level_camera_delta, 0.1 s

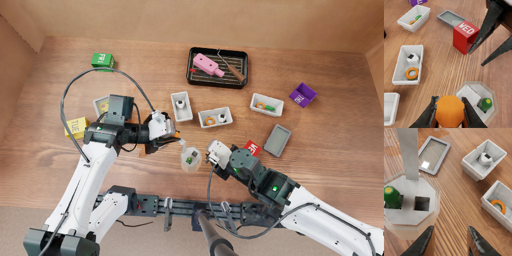R 77 700 188, -56 58 59, 59 -21 78, 27. L -42 637 223, 85 51 13, 15 -1 -99, 20. Camera 858, 1 93 37, 100 -1 0

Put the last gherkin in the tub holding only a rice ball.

R481491481497499516501 L500500500500500500480
